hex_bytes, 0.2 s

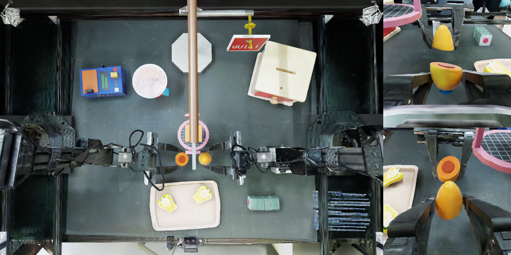R 41 775 -62, -95 31 -5, -6 0 100, 35. L -31 789 -65, 95 30 -7, -7 -3 -100, 33. Camera 861, 0 100 4, 100 0 0

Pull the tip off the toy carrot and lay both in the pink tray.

8297408068757137E3FFF85C8EE78E76571B82AFDA
